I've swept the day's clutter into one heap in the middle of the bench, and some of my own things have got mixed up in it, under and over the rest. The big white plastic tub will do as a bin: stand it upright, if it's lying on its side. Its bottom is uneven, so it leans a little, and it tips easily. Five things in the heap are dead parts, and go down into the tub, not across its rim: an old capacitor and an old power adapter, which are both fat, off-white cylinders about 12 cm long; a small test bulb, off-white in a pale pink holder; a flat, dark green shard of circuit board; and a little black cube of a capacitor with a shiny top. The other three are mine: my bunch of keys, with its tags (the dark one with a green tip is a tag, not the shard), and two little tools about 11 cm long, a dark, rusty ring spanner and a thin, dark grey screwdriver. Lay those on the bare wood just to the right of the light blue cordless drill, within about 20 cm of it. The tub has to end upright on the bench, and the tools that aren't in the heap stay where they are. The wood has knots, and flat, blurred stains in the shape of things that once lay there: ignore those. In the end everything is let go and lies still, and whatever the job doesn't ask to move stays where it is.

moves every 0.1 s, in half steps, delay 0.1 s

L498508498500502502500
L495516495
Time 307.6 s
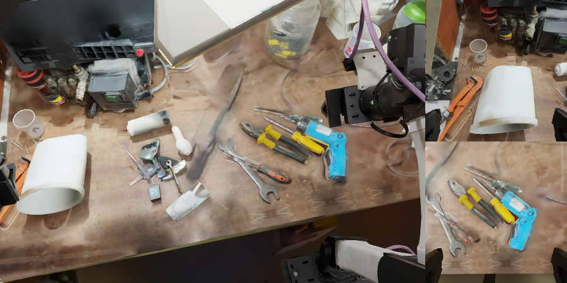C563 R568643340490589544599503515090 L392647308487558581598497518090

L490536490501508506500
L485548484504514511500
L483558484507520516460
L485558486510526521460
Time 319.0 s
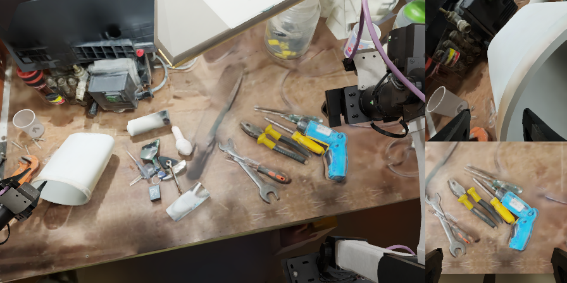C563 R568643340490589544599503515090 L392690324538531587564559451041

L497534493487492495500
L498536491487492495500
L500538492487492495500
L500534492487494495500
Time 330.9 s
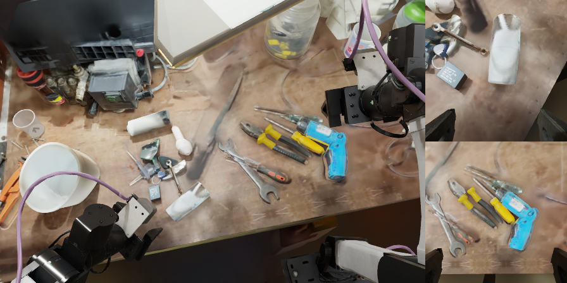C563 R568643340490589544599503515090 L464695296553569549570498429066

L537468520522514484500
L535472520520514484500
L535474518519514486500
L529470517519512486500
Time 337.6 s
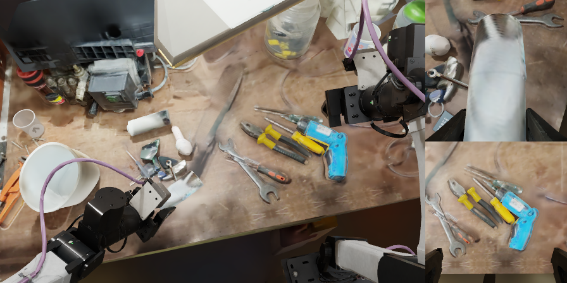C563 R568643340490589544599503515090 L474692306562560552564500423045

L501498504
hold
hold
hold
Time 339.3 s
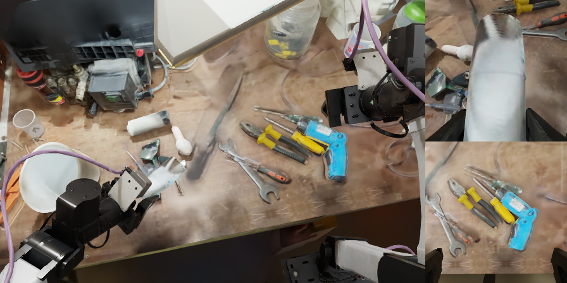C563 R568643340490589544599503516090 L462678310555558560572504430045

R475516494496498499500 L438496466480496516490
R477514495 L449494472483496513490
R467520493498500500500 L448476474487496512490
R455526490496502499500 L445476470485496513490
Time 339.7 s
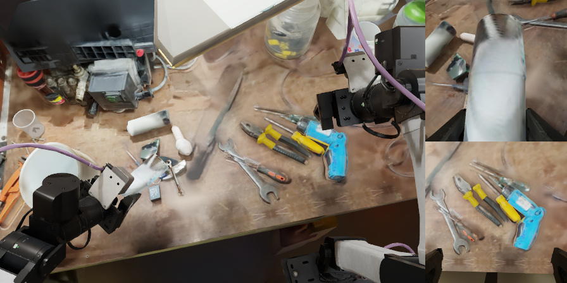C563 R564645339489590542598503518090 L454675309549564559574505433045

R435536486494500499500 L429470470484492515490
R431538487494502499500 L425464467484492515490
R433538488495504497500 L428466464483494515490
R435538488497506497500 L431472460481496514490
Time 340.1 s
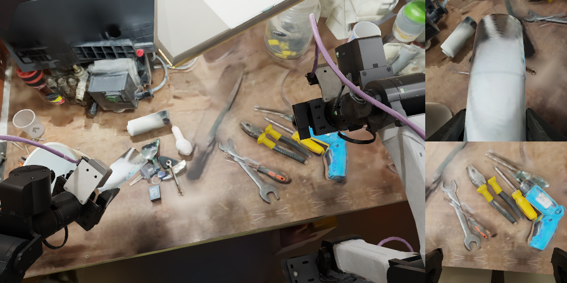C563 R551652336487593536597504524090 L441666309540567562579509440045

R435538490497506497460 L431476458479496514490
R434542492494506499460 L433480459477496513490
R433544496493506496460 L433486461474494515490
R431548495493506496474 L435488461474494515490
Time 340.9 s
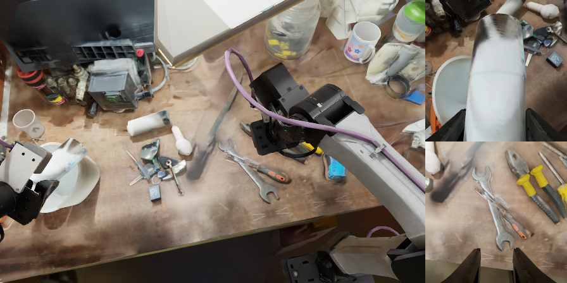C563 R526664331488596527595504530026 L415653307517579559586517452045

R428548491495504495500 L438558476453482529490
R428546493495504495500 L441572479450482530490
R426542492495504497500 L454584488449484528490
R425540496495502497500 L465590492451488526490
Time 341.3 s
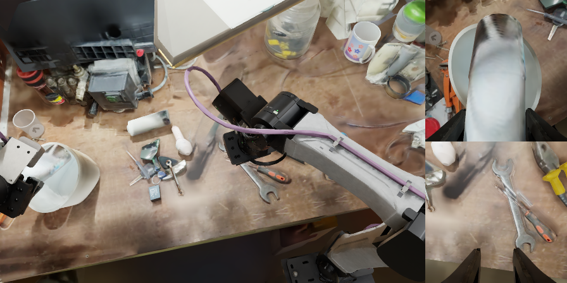C563 R514673327490597520595503532026 L405662308501590543588520456045

R423534498497502497500 L484592501455492521490
R421532495498502500500 L490594506457494517490
R420534493496500499500 L496596509463498510490
R420536491497500497500 L500598510466500507490
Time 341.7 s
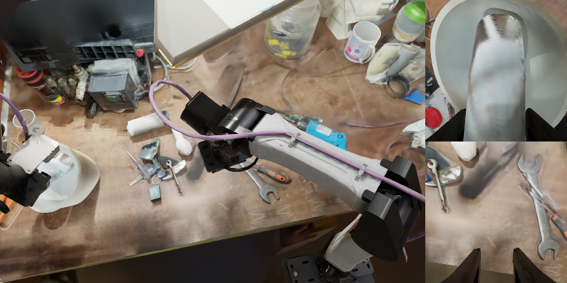C563 R502679325491598517594503534026 L403674313494596526586518453045

R424534494495500497500 L505592505469502501490
R430534491495500497500 L508584502472504498490
R441528491 L508566493478504497490
R449526489494500499500 L509550486480504498490
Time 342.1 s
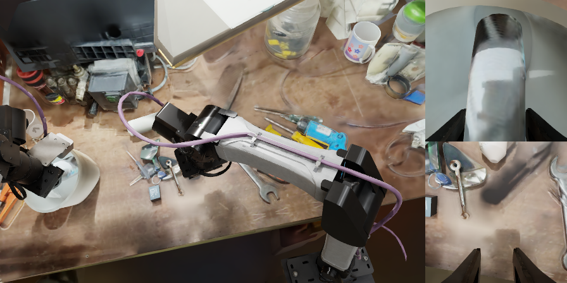C563 R490685324493599514593502536026 L403686318494598517585514450045

R457522491 L509534475484504499490
R461520492495500497500 L511526470484502499490
R469518493 L509522467484502499490
R472518490 L510522463482502498490
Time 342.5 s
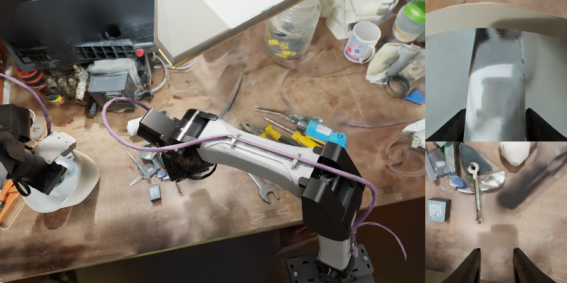C563 R483688323492599513593503537026 L403687319494598518585514450045

R482516490495500495500 L510524463482502498516
R486516491495500495500 L510524463482502498516
R487514493495500495500 L510522463482502498515
R490514492495500495500 L507516469484502499500
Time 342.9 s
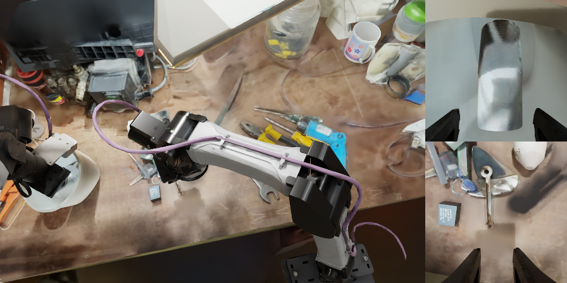C563 R480689323492599512593503537026 L404689317494599515585512449059

R490514490495500495500 L505506477490500500500
R490516490495500495500 L501498484494500501500
R490516488495500493500 L501484486
R492516490495500493500 L499470485
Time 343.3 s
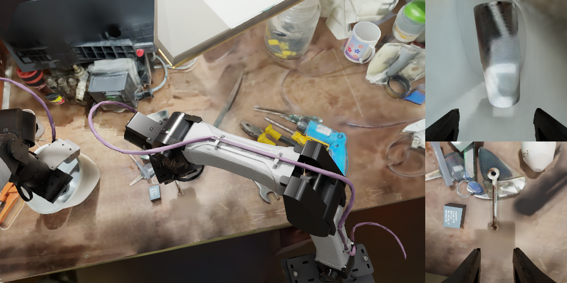C563 R477690323491599511593504538026 L405690315495599510585509448059

R496514491495500493500 L499446487505496505500
R502510492495500493500 L498422491513494507500
R504510493497502493500 L497400497527488510500
R506508493497502493500 L495394497535482510500
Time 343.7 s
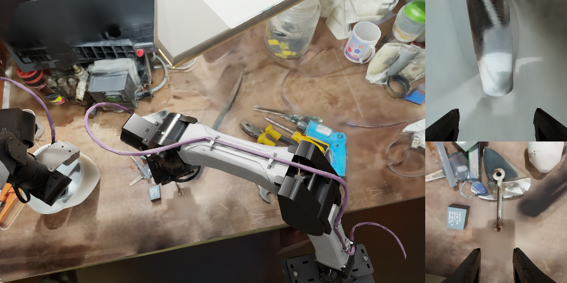C563 R476691323492599511592504538026 L405684312494599511585510448059

R506510493497502493500 L493420496527482508500
R506510493497500493500 L495430495527480500500
R506508493 L497440495526480495500
R505506495 L497438493528480492500
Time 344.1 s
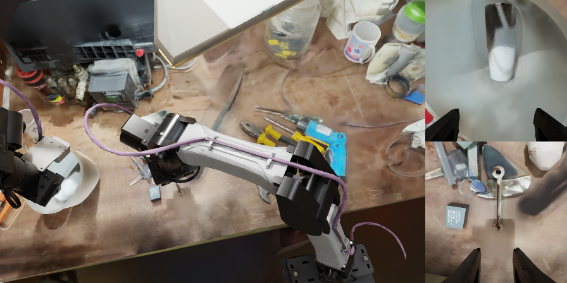C563 R476692322493599510593503538026 L406675310492598520588516455059

L499446496524484493500
L501454496521484488500
L500462498517486485500
L500462498518488483500
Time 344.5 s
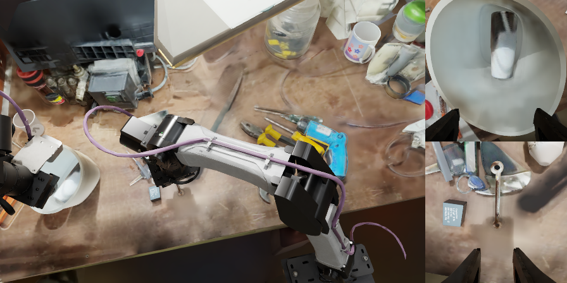C563 R477692321494599509593502538026 L406670309494596526591516461059

L500458498520488484500
L502458498519490486500
L504458501519492486500
L504458501519492486500
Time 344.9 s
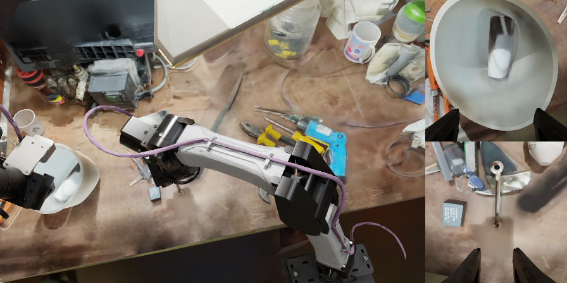C563 R477692321494599509593502538026 L407668308500595530593512465059

L501462504517492489500
L501466506514494493500
L498470508513496495500
L496470507513496497500
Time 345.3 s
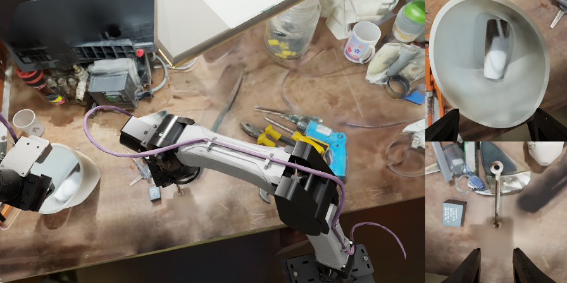C563 R477692321495599509593502538026 L407667307503595532594508466059

L496470509513494499500
L496470509513496499500
L496474507513496499500
L497482505508496500500
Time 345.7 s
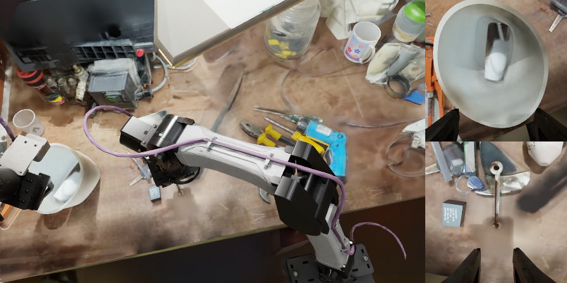C563 R477692321495599509593502538026 L407664308503594535594509468060

L499492504
L499498506
L499500506
L499500504
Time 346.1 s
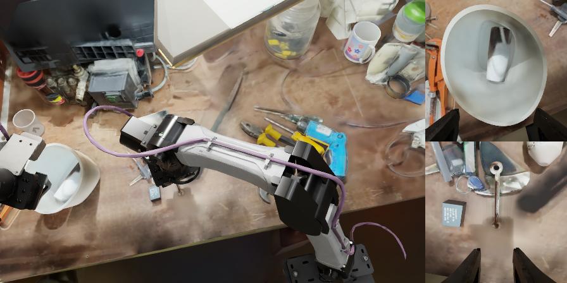C563 R477692321495599509593502538026 L407663308503593537595509469060

L499500504
L499502504
hold
hold
hold
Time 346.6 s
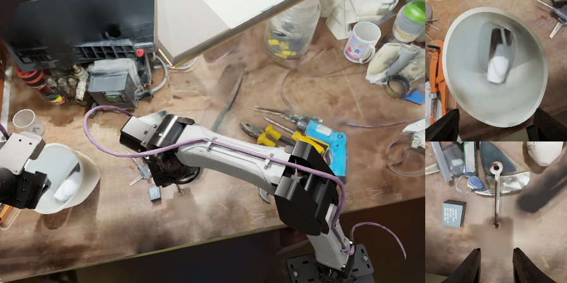C563 R477692321495599509593501538026 L407663308503593538595509469060

hold
R498512502
R497524503
R496550509
R497578512
R499602512
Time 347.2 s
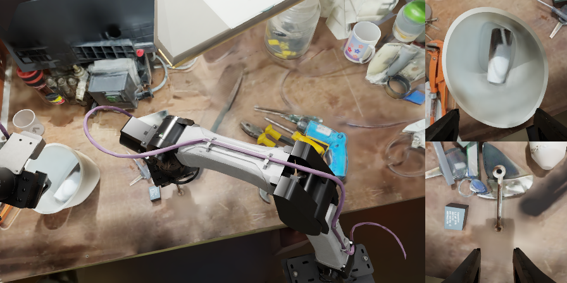C563 R476695322494599510593502538026 L407663308503593537595509469060

R495608513
R492594517
R492582519
R494558517
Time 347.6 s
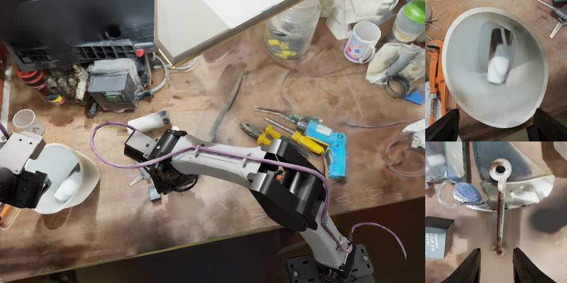C563 R475710323496600509593500538026 L407663308503593537595509469060

R499544514
R502528511
R505520507
R509518506
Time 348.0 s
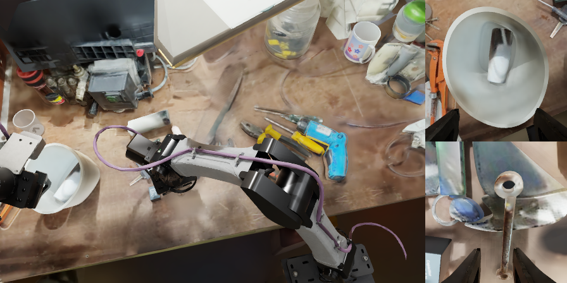C563 R474714324493599510593502538026 L407663308503593537595509469060

R511518504
R514518503
R514516503
R514516501
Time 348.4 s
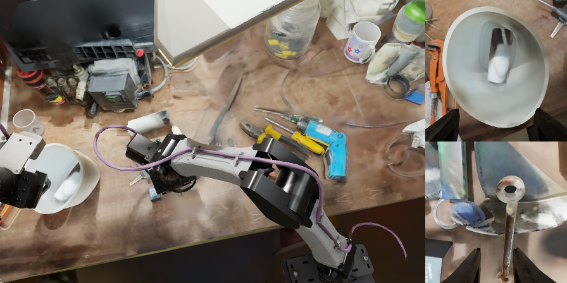C563 R474715324494599510593502538026 L406663308503593537595509469060

R508510500
R504504499498500498474
R498500500500500500474
R498498500500500500491
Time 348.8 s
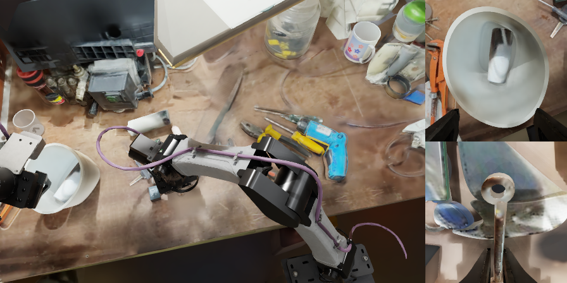C563 R475716324495599509593501538006 L406663308503593537595509469060

R498498500500500500495
R498498500500500500495
R498498500500500500495
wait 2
R498490502
R496480501
R498450502
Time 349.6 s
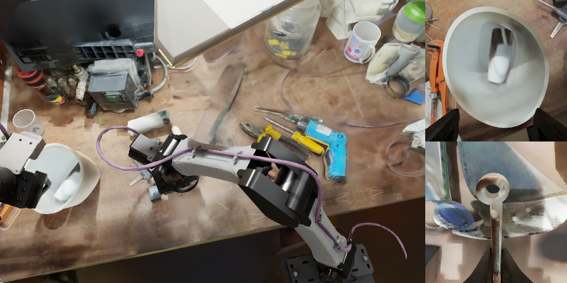C563 R475716325495599509593501538006 L406663308503593537595509469060

R498422500
R508394500
R520372500
R529378500
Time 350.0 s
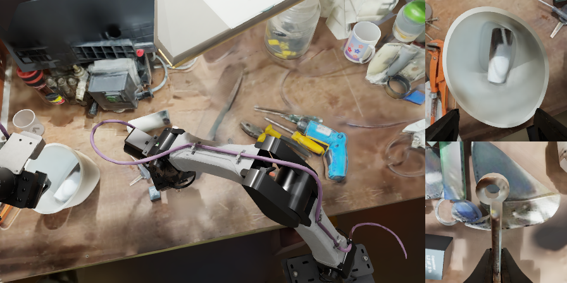C563 R475708325496600509592500538006 L406663308503593537595509469060

R532388503
R529422500
R521450496
R513464495
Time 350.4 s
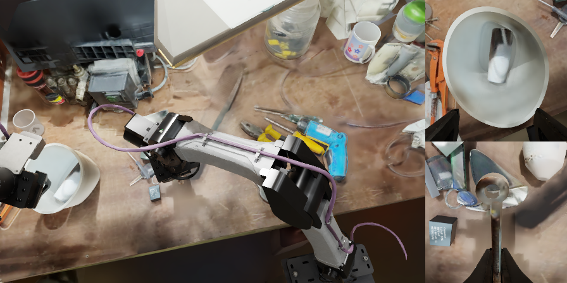C563 R478698326497600509593500538006 L406663308503593537595509469060

R507466497
R502466498
R502466498503500507495
R500468500503500507495
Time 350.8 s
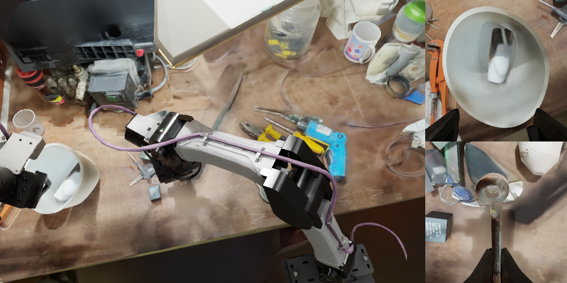C563 R479697325497600508593499538006 L406663308503593537595509469060

R500474500503500507495
R500488500
hold
R500508500
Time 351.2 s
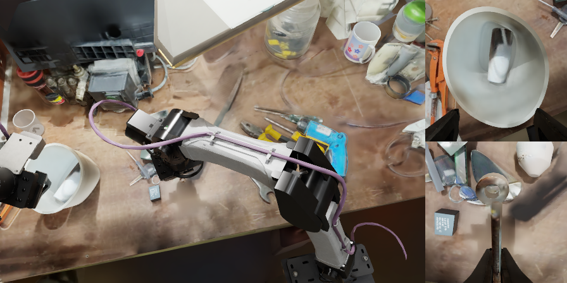C563 R478693326494599510593502538006 L406663308503593537595509469060

R500508500
R500508498
R500508498
R500508498
R500508500
R500508500
R500506498
R502506498
R502506498
R502506498
R500506500
R500504500
R500504500
R500504500
R512504501
R524502503498500498495
R550496505497500497495
